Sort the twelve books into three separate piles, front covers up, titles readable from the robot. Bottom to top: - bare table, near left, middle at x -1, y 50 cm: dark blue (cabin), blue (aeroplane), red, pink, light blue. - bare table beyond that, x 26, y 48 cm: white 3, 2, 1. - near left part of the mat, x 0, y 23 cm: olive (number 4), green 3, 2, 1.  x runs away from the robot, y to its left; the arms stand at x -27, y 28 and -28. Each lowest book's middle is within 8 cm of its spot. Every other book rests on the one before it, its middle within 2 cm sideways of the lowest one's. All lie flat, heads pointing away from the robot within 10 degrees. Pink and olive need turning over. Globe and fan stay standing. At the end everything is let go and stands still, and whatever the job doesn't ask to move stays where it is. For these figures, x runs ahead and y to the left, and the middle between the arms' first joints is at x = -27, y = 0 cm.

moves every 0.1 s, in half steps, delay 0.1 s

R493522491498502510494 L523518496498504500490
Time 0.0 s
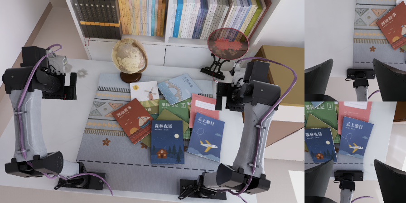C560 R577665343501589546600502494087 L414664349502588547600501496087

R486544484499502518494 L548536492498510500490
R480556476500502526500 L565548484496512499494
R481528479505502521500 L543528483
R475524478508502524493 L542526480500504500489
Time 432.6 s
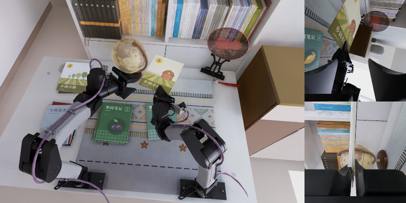C560 R515695386528502596504600497004 L485677378567528569522404518066

L517584521511504482500
L526602527509504479500
L525600520499502484500
L534590526496502485494
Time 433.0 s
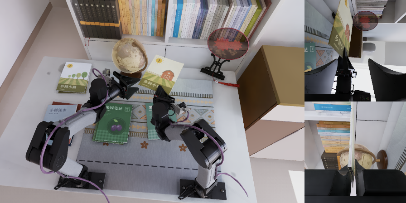C560 R515695386528502596504600497004 L487686383570510571510401504066

L547564536505504481494
L554550543505502485486
L558546544496502489489
L550512541499500494474
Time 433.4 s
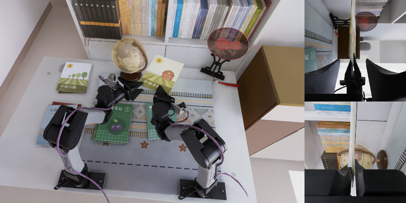C560 R515695386528502596504600497004 L492695388571501570502400500050

L541492537503498494479
L528496527502498498469
L521506520500498500479
L518510513498498500489
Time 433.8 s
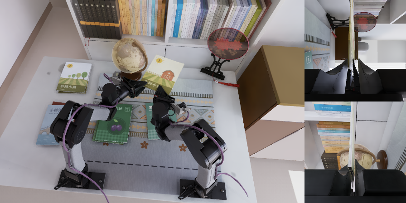C560 R515695386528501596504600497004 L495693391571498570500400498011

L518506513
L518506513
L518506513
L513506508500500500490
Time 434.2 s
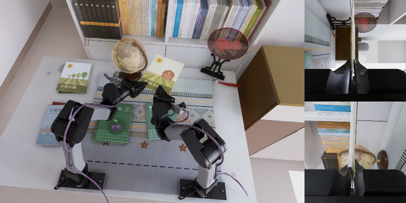C560 R515695386529501596504600497004 L497694392571498570499400499008

L507506505500500502490
L503502505
L502502502
L502504502
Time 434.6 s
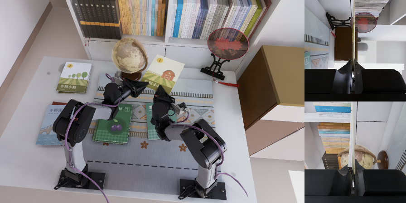C560 R515695386530501596503600498004 L497694392572498570498400500004

L500504502
L500504502
R498502500500498498517 L500504502
R498502500500498498517 L500504502
R498502500500498498513
hold
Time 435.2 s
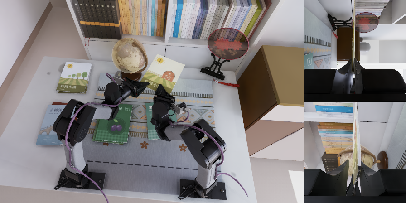C560 R515695386529501596505600497021 L498695392572499570501400497004

hold
hold
R497504493500498502522
R496504489500498502522
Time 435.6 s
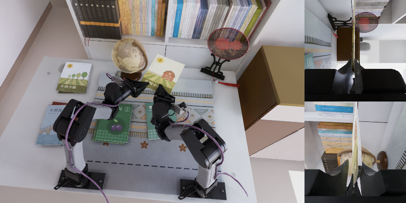C560 R515694387529500596504600498030 L497695393571499570501400498004

R490508462498500500528 L498496498
R488508437498502500516 L501494496
R492486424498504500511 L501494496
R502456425500508502500 L501494496
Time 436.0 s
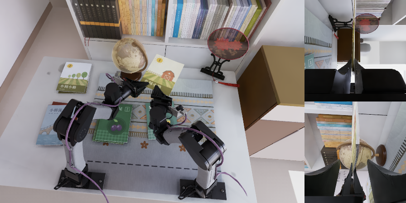C560 R509696379523501597506600497058 L497695393571500571501400498004

R514448441501512504500 L501494496
R519450459501514504500 L501494496
R523462471498514502500 L501494496
R522462477500512502500 L500496498
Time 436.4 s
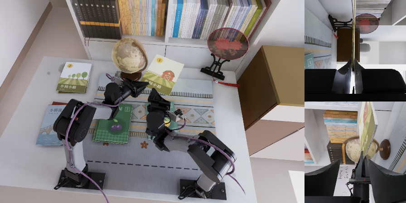C560 R507688372524502597506600497059 L497695393571500571501400499004

R521462485503510505500 L500496498
R518464489503510505500 L501496496
R516468490502510502500 L501496496
R512464490501508504500 L501496496
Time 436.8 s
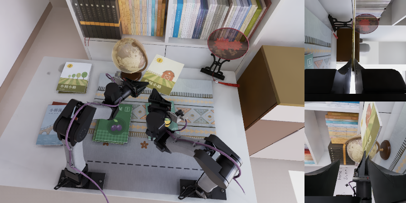C560 R508684369525502597506600497059 L497695393571500571500400499004

R512458490503508505500 L500496498
R511456492505508507500 L500496498
R513458494505508507500 L500496498
R513462494503508505500 L500496498
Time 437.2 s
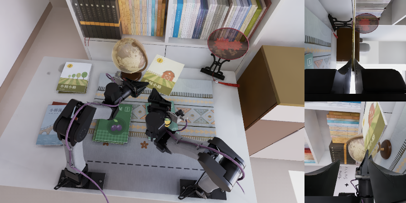C560 R507681368524502597506600497059 L497695393571500570500400499004

R513464494503508505500
R513468496503508505500
R512474498503508505500
R512478498503508505500
